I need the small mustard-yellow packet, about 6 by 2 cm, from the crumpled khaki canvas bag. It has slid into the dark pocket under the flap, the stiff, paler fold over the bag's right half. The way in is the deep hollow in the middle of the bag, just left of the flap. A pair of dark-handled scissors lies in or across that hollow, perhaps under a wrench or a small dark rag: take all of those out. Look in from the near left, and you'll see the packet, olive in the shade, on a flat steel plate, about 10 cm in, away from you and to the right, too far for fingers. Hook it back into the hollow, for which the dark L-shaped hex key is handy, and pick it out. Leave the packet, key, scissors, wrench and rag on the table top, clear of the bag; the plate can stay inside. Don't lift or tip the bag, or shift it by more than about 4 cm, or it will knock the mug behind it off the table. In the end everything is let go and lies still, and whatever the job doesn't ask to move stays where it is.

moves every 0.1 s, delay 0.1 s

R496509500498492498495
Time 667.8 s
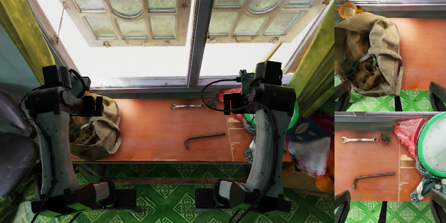C559 R562648342500587549600499500098 L426649343499589546600501500098

R492518501496485496495
R488524502495478494492
R486524503496475494495
R483524503497472494493
R482524503496471494495
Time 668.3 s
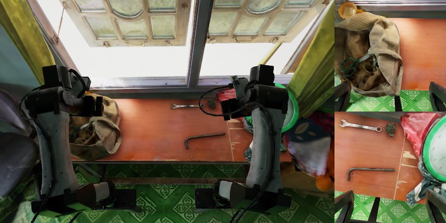C559 R560658342497591541597494522087 L426649343499589546600501500098

R482524503496471494492
R482524504496471495494
R482525503496471495492
R482525503496471495495
R482525503496471495493 L490510500497507499482
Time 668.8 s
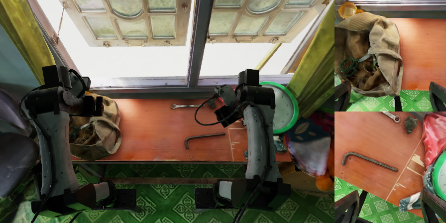C559 R555669342491595530582489557074 L425649343499589546600501499093

R483525503496471495494 L480520500493514499482
R483526503496472495492 L474529501490521498474
R484526502496472495495 L475532502490526498482
R484526502495472494493 L476531502491529498476
R485526502495472494494 L477529502492530498484
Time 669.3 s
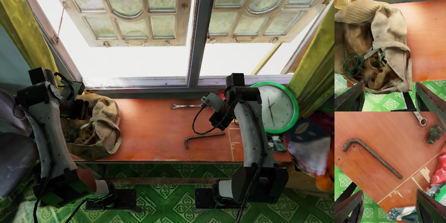C559 R549680343489597519557491582061 L412662342510595530598496480051

R487527502495472493492 L476528503493530499480
R488527501495472493495 L474525505494530500487
R488527501496472493492 L472522505495530502485
R488527502496472493494 L470522505496529503491
R488526501495473492492 L468523503495528504495
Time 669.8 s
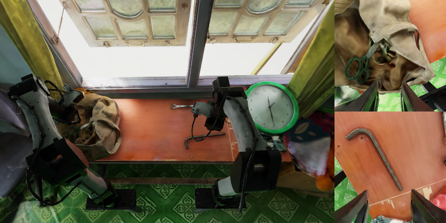C559 R545690344491599509529494596050 L403674343519597513587490452026

R489527501495473492495 L466525502494527505500
R493518501497480494500 L475515501496520505500
R494519501497482495495 L474516501496519505500
R493521501497482495495 L471518501496520506500
R494519500497485496500 L475516501496516505500
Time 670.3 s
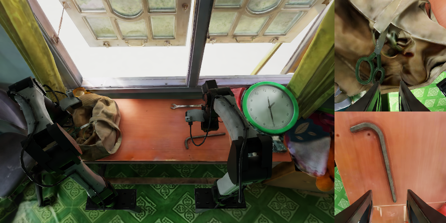C559 R541698345496600502503498600041 L393684343517599499572487432025

R496520499498489497500 L475519500496516505500
R497519501500492498500 L475517502498515506500
R497521499499493498500 L475517503498514506500
R498518498498494498500 L479515501497512504500
R498516498498496498500 L484513501498509503500
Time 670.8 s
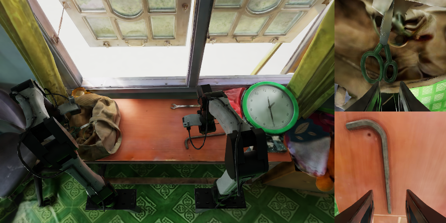C559 R540706345498600500493500600041 L386692343512599490559485421025

R498514499499497499500 L486512501499507503500
R498514499 L489511501500505503500
R498512499 L492512499499504502500
R498512499 L494513497498503500500
R498511499 L494513497498502500500
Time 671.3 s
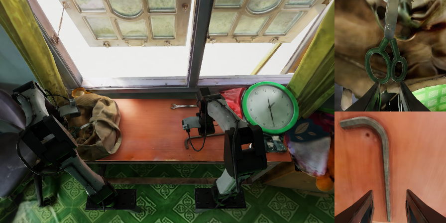C559 R540710345498600500492500600041 L383695343508599489554487417025

R498511499 L494514497498502500500
R498510499 L495513497
R498507499 L496510497
R498505498 L496507498
R498503499 L496506498
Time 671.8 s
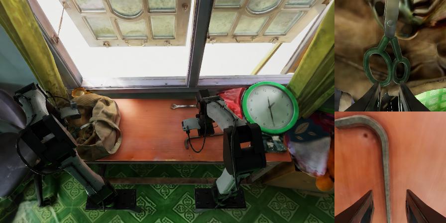C559 R540713345498600499492500600041 L382698343507599488553486416025

R498503499 L497506498
R498502500 L497506499
R498502500 L497506499
R498502500 L497505499
R498502500 L497505499
R498502500 L497505499
R499502500 L497505499
R499502500 L497505499
L497504499
L498503499
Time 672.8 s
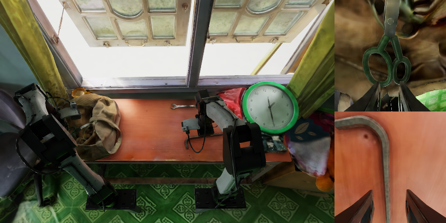C559 R540713345498600499491501600041 L381699343507599487553485417025

hold
hold
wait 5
R500507498 L501501499502502501500
R500513497 L501501499504503502500
R500515496 L503502498503503502500
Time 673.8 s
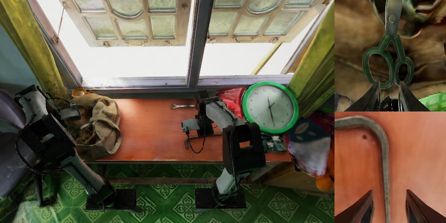C559 R539717344499600500490500600041 L381703342508599487552485416025

R500513496 L502498499503503502500
R500510498 L502495499504502503500
R500509499 L501494500504501503500
R500509500 L501494500504501503500
R500509499 L500494501504501503500
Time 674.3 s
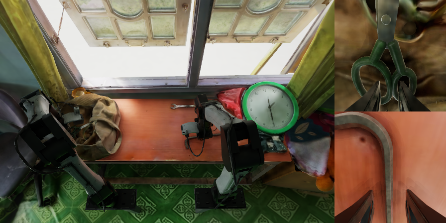C559 R539721344499600499490500599041 L382707342508599487550485415025

R500508499 L500494501503500503500
R500507499 L500494500503500502500
R500507499 L500495500503500502500
R500506499 L501498499501500501500
R500506498 L502500498500500500500
